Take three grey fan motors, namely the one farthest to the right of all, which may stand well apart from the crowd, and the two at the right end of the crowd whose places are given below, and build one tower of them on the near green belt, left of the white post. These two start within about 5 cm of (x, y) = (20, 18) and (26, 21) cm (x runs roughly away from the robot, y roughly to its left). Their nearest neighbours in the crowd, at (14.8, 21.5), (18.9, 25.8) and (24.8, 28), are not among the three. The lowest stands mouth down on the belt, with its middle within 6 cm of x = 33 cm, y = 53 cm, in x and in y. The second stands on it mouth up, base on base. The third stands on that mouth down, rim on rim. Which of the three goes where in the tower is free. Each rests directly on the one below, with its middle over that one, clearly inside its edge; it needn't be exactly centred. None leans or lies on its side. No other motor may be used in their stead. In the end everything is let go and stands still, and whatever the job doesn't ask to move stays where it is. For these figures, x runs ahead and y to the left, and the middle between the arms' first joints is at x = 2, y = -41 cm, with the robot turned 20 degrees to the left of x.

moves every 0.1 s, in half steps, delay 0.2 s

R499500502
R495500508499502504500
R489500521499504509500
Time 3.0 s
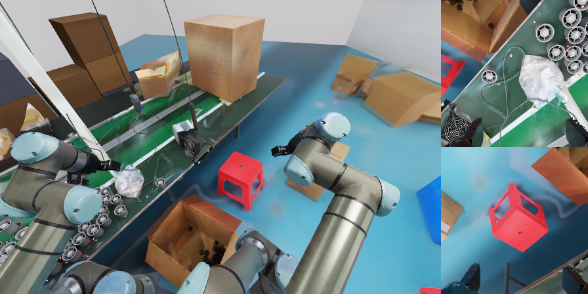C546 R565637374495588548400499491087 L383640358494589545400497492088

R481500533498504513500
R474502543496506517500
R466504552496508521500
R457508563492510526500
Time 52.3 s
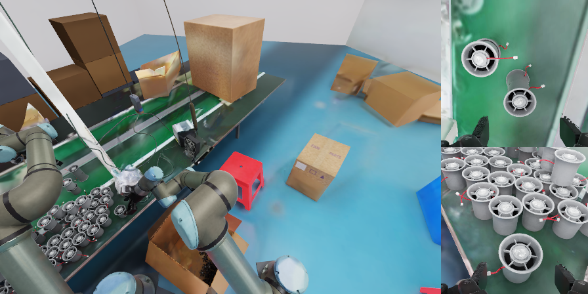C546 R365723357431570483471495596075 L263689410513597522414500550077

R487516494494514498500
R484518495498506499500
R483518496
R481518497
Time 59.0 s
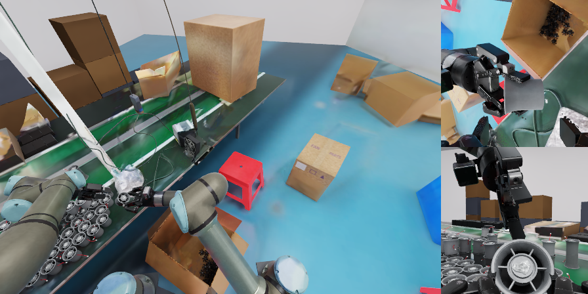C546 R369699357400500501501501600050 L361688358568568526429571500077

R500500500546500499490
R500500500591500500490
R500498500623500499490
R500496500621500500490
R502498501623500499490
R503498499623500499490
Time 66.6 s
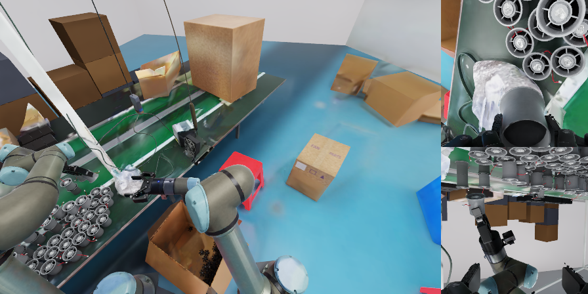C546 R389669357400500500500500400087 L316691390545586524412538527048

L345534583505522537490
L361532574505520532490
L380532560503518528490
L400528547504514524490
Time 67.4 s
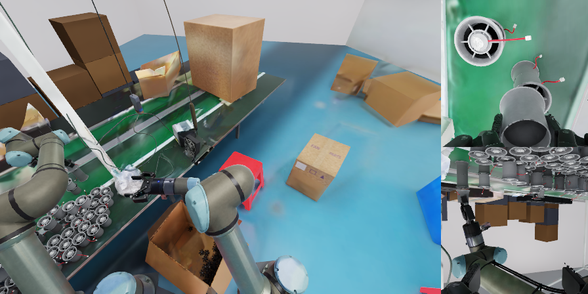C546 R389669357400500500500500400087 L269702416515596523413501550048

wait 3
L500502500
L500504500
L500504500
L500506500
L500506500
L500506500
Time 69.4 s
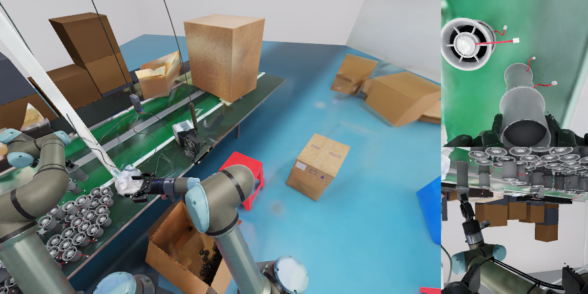C546 R389669357400500500500500400087 L267704417514596523414500551048

L501506498
L500500500
hold
hold
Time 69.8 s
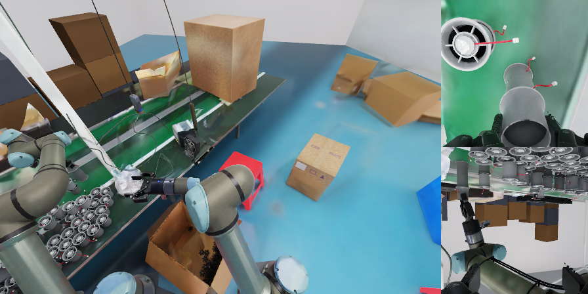C546 R389669357400500500500500400087 L267704417513596523414500551048

hold
L500500500500500500529
L500500500500500500529
L500500500500500500529
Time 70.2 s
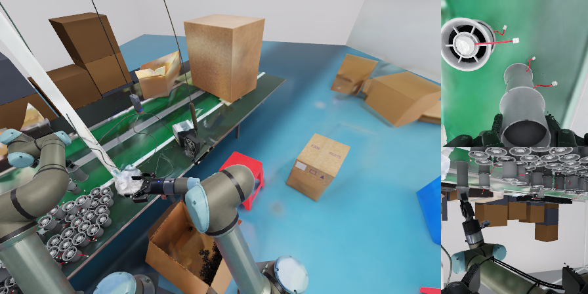C546 R389669357400500500500500400087 L267704417514596523414500551048

L500500500500500500522
L496476495500500500510
L493454488
L490420482
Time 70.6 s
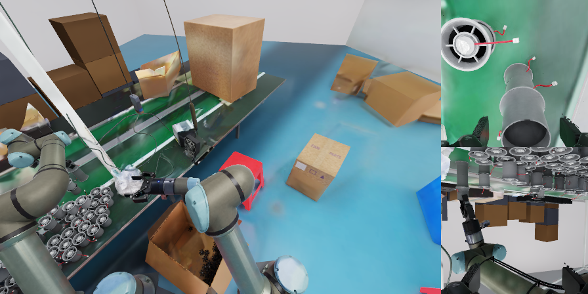C546 R389669357400500500500500400087 L267704417514596523414500551077

L488400478
L486392477
L486396477
L489414481
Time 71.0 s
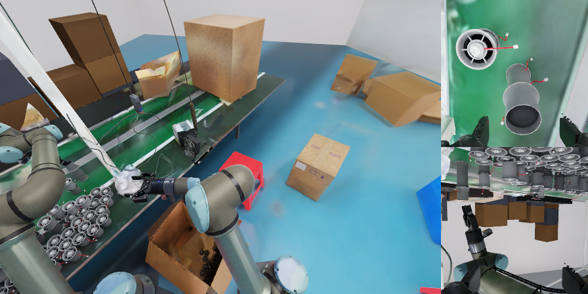C546 R389669357400500500500500400087 L265691413514596523414500551077

L491430485
L495462492
L498484499
hold
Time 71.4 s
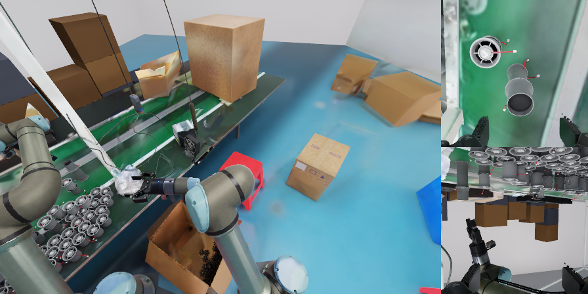C546 R389669357400500500500500400087 L263676410514596523414500551077

hold
hold
hold
hold
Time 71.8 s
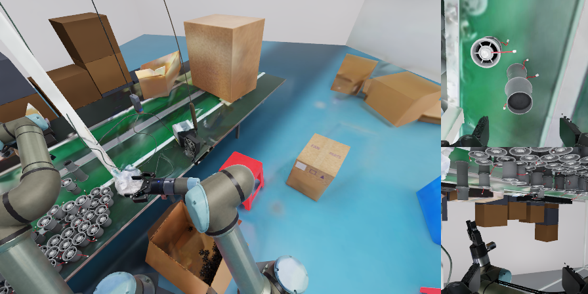C546 R389669357400500500500500400087 L263675410514596523414500551077

hold
hold
hold
hold
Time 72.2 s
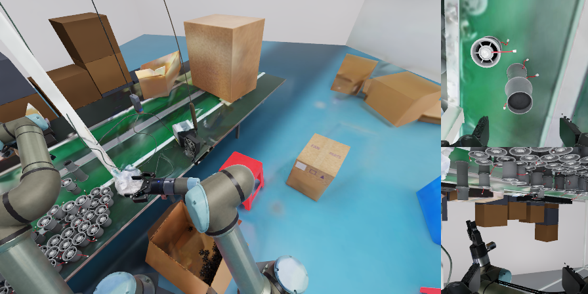C546 R389669357400500500500500400087 L263675410514596523414500551077

hold
hold
hold
hold
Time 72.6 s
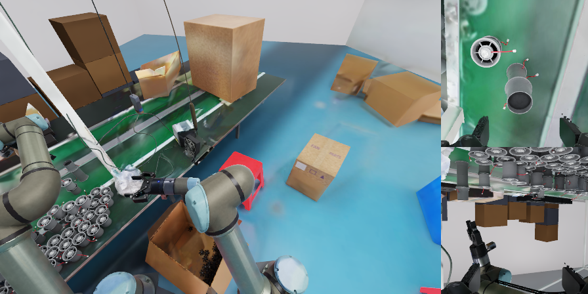C546 R389669357400500500500500400087 L263675410514596523414500551077

done
